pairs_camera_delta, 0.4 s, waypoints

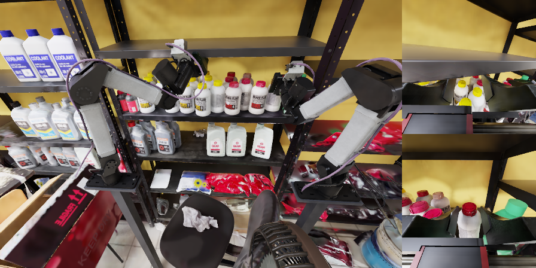R 365 -249 803, 7 -83 55, 100 2 -9, 56. L -9 -314 731, 36 -87 33, 86 18 -48, 66. Camera 443, -3 -81 -59

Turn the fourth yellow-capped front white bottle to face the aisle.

R: position x=-2 y=-6 z=+1 rotation rx=+0.9 ry=-1.3 rz=-0.3 grip=-1 | L: position x=+13 y=+58 z=+55 rotation rx=-8.0 ry=-4.8 rz=+8.9 grip=+1
